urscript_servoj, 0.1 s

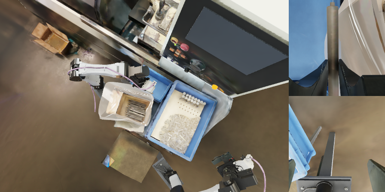R joints -12 86 110 -87 -6 -10, 277 -447 305, 46 1 -89, 0 -100 -2, 87. L joints -38 78 68 -45 23 25, 225 157 182, 18 -63 -76, -95 -32 4, 12. Camera 96 -7 1299, 9 11 -99, 78 -62 0
servoj([-0.2091, 1.5052, 1.9284, -1.5227, -0.1088, -0.1766]) # right
rq_move(0) # right
servoj([-0.6701, 1.3596, 1.1920, -0.7906, 0.3938, 0.4386]) # left
rq_move(219) # left

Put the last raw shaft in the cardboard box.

servoj([-0.6754, 1.3221, 1.2280, -0.7897, 0.3794, 0.4182]) # left
rq_move(255) # left
